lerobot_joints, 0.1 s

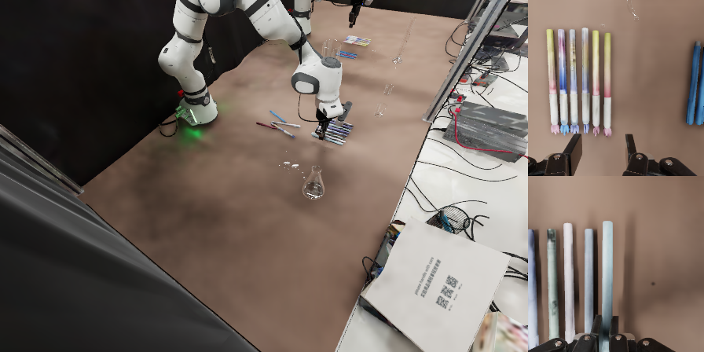R joints 18 34 -5 -112 4 147 6, 606 -378 39, 1 0 -100, 7 -100 0, 10. L joints -6 -14 9 -164 6 150 -5, 355 545 121, 0 0 -100, 5 -100 0, 44. Camera 886 -1148 840, -38 45 -81, 82 56 -8
{"right_j1.pos": 18.3, "right_j2.pos": 33.7, "right_j3.pos": -4.7, "right_j4.pos": -111.8, "right_j5.pos": 4.4, "right_j6.pos": 147.4, "right_j7.pos": 5.9, "right_grip.pos": 11, "left_j1.pos": -6.0, "left_j2.pos": -13.9, "left_j3.pos": 8.9, "left_j4.pos": -164.1, "left_j5.pos": 5.7, "left_j6.pos": 150.5, "left_j7.pos": -4.5, "left_grip.pos": 50}

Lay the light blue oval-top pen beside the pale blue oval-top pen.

{"right_j1.pos": 18.1, "right_j2.pos": 35.9, "right_j3.pos": -4.5, "right_j4.pos": -110.3, "right_j5.pos": 4.5, "right_j6.pos": 148.6, "right_j7.pos": 5.7, "right_grip.pos": 0, "left_j1.pos": -6.0, "left_j2.pos": -13.9, "left_j3.pos": 8.9, "left_j4.pos": -164.1, "left_j5.pos": 5.7, "left_j6.pos": 150.5, "left_j7.pos": -4.5, "left_grip.pos": 50}
